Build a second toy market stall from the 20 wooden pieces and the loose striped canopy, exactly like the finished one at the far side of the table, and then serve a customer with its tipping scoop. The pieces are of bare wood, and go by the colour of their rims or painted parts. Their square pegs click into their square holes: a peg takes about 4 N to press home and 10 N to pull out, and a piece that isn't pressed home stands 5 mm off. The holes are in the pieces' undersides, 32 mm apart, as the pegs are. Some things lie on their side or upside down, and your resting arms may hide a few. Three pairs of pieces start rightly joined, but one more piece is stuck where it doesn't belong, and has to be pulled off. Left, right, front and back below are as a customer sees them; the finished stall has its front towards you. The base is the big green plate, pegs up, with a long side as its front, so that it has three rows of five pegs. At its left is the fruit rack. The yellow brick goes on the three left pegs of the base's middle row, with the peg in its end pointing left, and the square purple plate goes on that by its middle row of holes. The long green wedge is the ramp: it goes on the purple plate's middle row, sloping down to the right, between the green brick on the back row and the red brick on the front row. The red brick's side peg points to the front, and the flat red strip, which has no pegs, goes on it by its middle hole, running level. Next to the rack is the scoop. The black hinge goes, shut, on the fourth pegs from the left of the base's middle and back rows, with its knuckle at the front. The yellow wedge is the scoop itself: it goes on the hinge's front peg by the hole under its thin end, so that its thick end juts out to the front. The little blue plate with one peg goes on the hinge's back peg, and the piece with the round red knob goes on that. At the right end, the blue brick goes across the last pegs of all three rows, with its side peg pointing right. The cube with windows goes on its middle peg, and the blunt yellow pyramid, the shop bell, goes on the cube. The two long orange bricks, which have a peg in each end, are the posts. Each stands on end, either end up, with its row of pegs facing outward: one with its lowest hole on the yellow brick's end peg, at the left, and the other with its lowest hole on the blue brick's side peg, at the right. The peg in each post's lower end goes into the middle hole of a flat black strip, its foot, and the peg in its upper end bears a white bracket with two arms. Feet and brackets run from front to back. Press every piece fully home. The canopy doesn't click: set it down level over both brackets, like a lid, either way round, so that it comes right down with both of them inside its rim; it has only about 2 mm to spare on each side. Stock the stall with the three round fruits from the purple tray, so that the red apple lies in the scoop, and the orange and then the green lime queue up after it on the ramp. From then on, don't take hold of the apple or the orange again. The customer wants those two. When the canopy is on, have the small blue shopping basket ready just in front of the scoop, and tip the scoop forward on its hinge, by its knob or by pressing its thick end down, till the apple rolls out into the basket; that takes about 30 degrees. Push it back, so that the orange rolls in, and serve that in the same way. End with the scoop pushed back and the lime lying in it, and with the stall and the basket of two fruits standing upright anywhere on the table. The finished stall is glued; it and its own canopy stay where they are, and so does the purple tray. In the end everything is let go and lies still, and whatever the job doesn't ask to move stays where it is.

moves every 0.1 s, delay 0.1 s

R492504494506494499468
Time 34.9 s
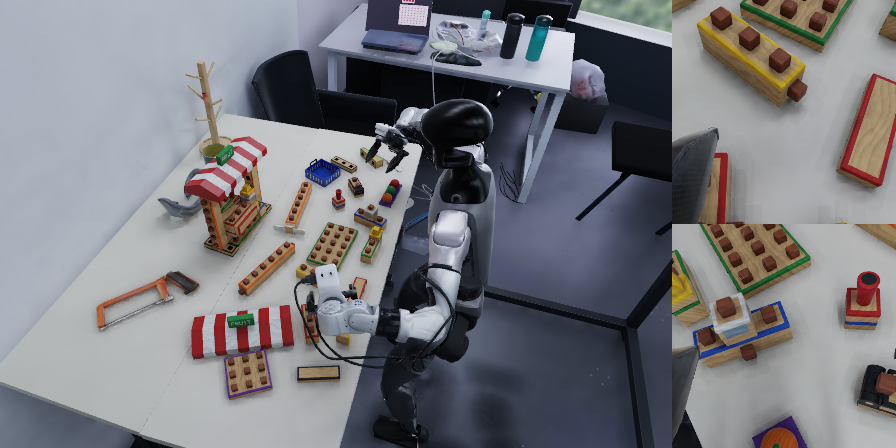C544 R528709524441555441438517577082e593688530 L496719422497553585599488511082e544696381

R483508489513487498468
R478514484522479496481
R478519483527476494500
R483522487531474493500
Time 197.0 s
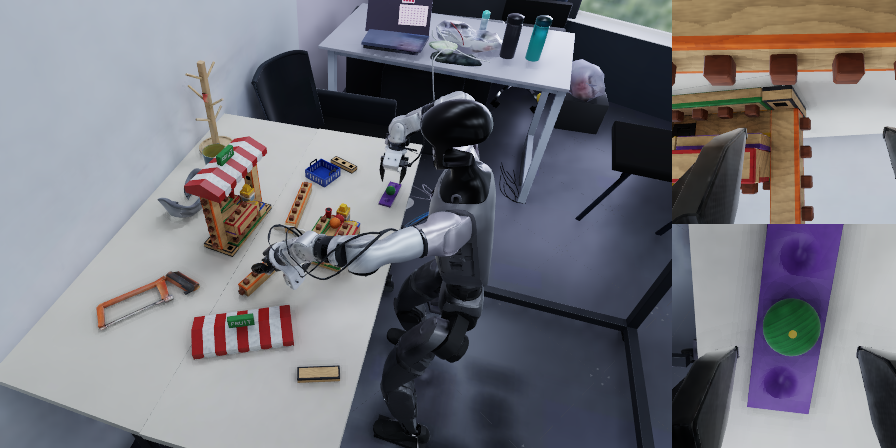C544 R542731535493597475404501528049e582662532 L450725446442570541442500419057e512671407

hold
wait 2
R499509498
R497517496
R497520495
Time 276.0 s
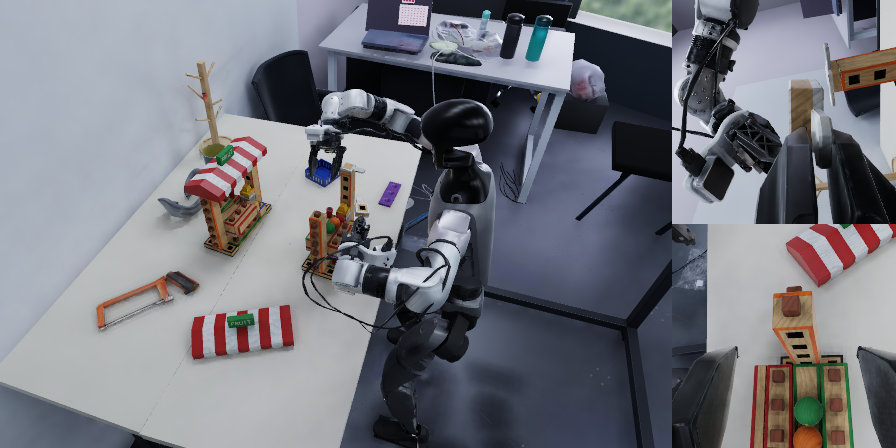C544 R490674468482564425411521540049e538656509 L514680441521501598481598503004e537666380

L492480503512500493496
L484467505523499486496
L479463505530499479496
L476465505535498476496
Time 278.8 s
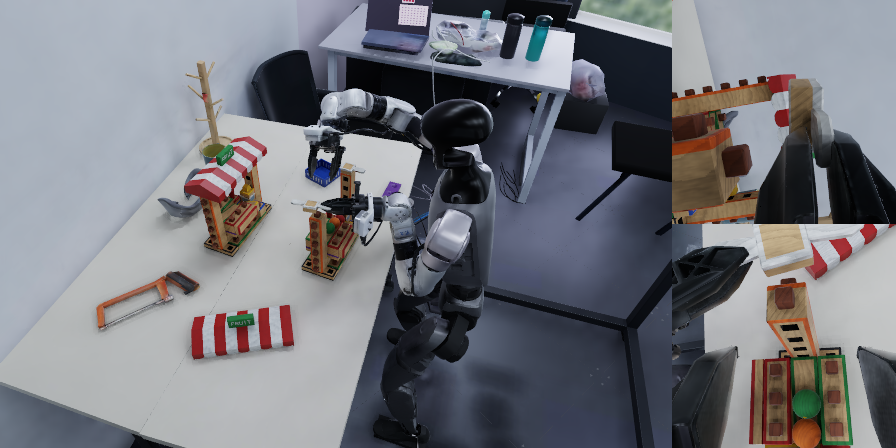C544 R490675468482565426411522541049e539655508 L490678449400497501503401513004e547720428

L507516506510512498496
L505511505506506500496
L505501506505504501496
L505495506504503502496
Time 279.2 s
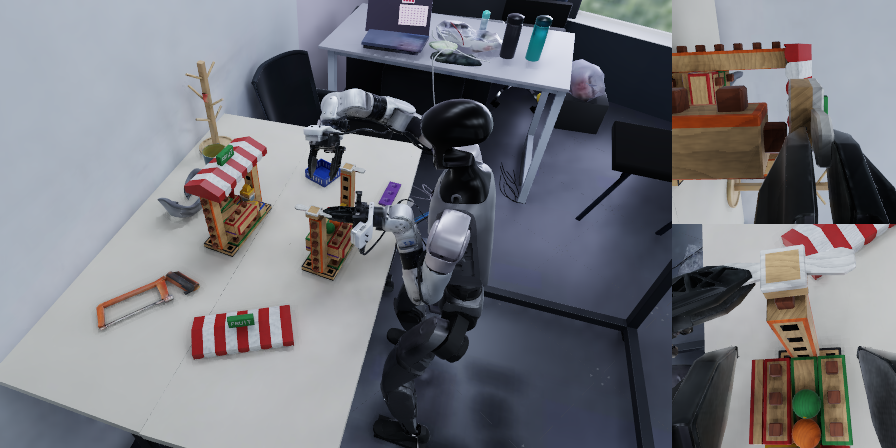C544 R490675468482565426411521541049e539655508 L491683449401501512499400503004e551721423

L505496505502503501496
L505496505502503501496
L504496504502502501496
L503497503
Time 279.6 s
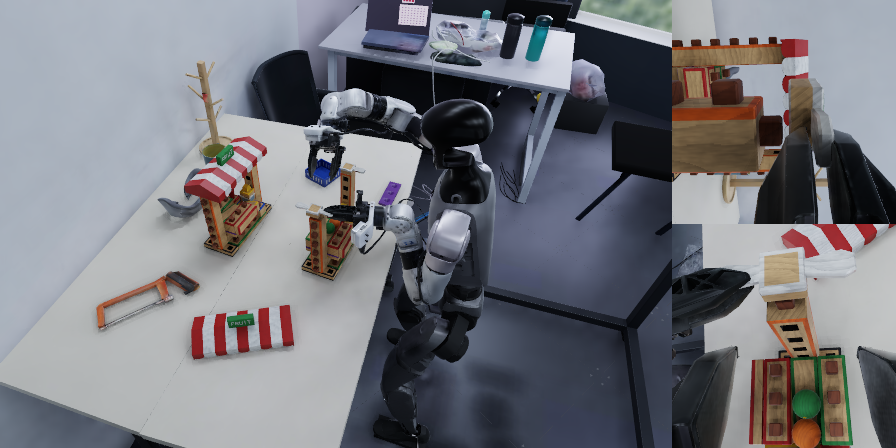C544 R490675468482565426411521541049e539655508 L491683450401501513500400501004e551721423

L502498501
L501498500
hold
hold
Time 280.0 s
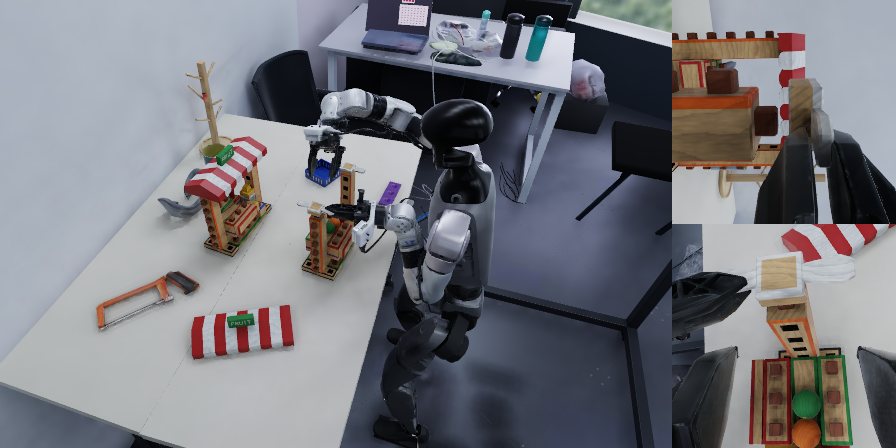C544 R490675468482565426411521541049e539655508 L492683451401500514500400500004e552721424

hold
hold
L502502502
L503503503
L502504503
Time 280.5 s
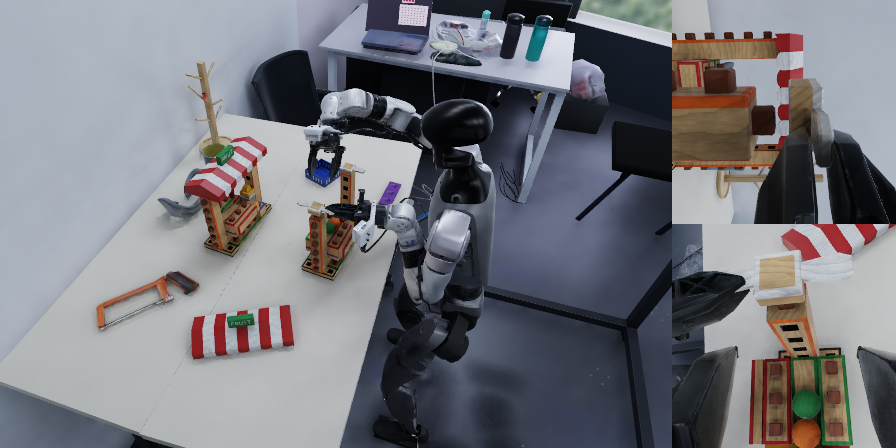C544 R490675468482565426411521541049e539655508 L492682451401499514501400499004e552721424

L501503502
L500502501
L500502501
hold
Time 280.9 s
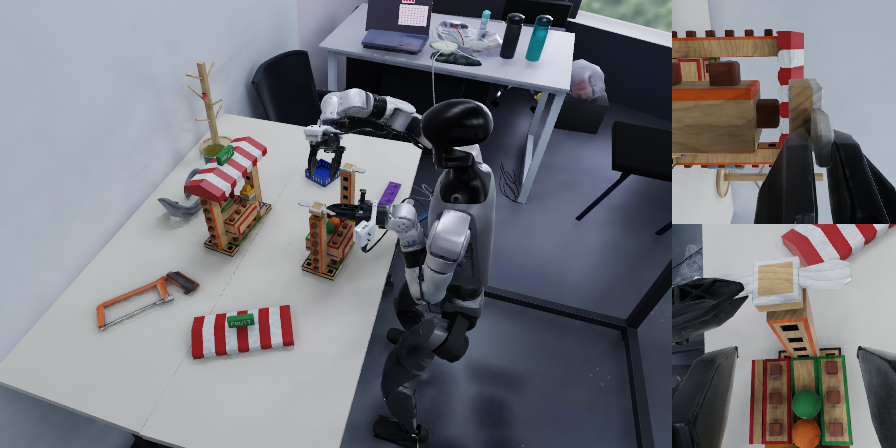C544 R490675468482565426411521541049e539655508 L493683451401499514501400499004e553721424

hold
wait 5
L500501500
L499502500
L499503500
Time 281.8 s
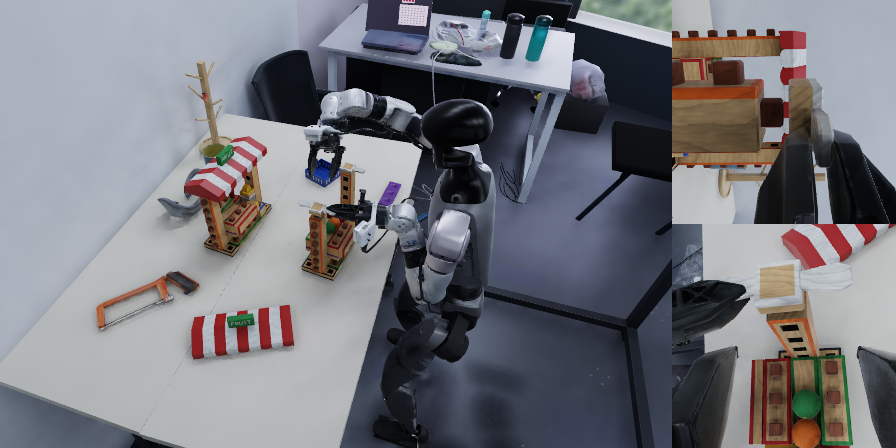C544 R490675468482565426411521541049e539655508 L493683451401499514501400500004e553721424

L500504500
L500504501
L500504502
L500503502e495500495
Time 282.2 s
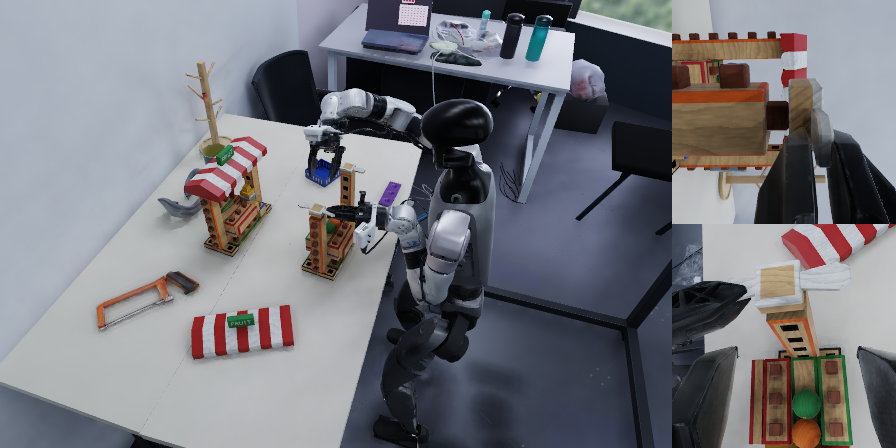C544 R490675468482565426411521541049e539655508 L492684451401499513501400500004e554721423

L500503501e495500495
hold
hold
hold
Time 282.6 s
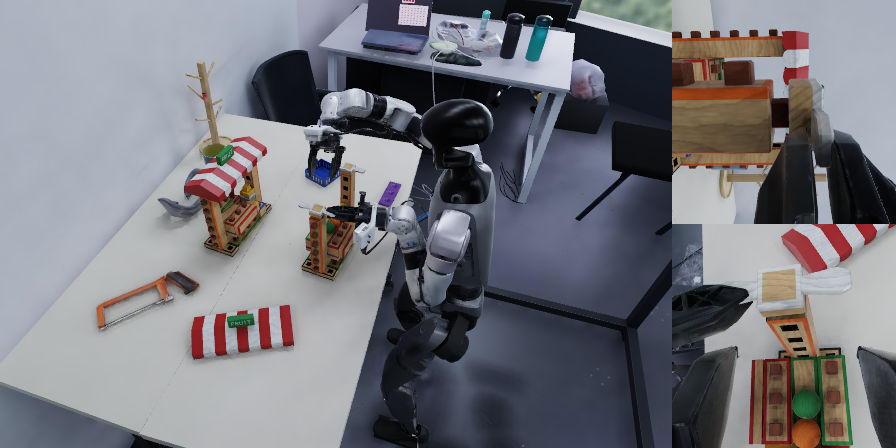C544 R490675468482565426411521541049e539655508 L493685451401499514501400500005e553721422

hold
hold
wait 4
L500504501499501498496
L500510501499501497496
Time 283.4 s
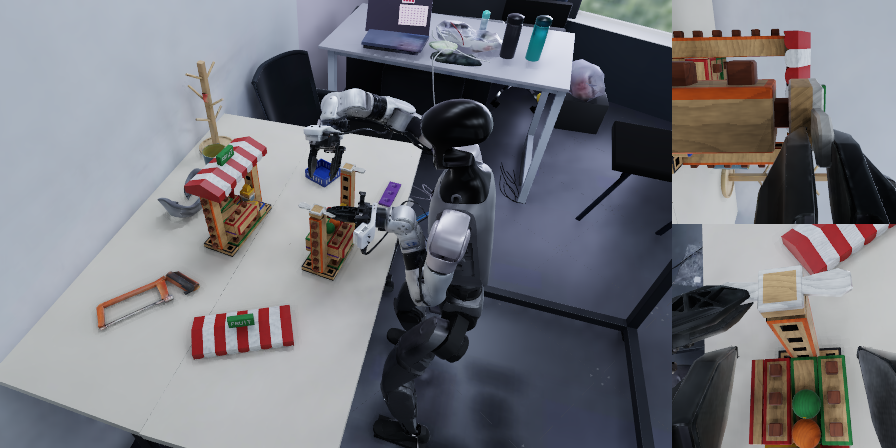C544 R490675468482565426411521541049e539655508 L492685451401500514500400500005e553721422

L500515502498502495496
L499519502498501494496
L499518503498501493496
L500517503498501493496
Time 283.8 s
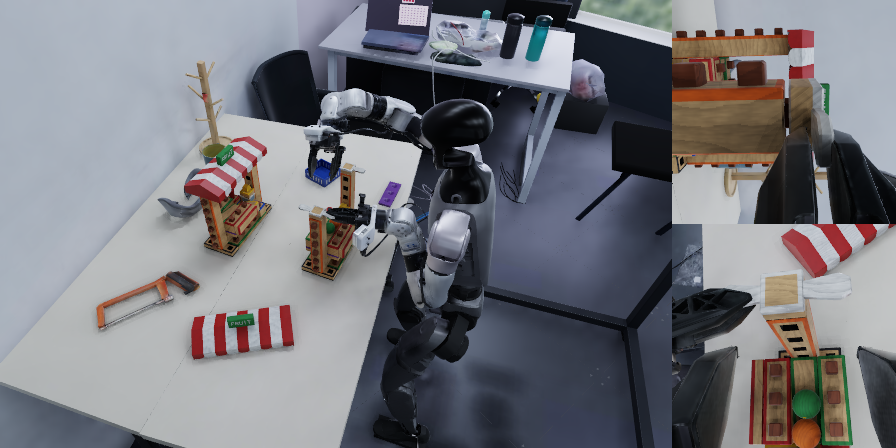C544 R490675468482565426411521541049e539655508 L492687451401500515500400501005e554721421

L500515502498501494496
L500515502498501494496
L500514502498501494496
L500514502498500493496
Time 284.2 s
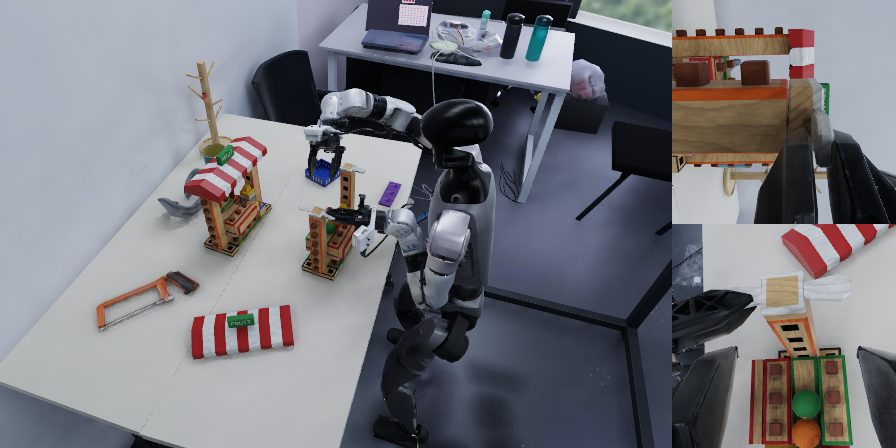C544 R490675468482565426411521541049e539655508 L492687451401499515501400500005e554721420

L500514502498500493496
L500514502498500493496
L500514502497501494497
L500514502498501494497
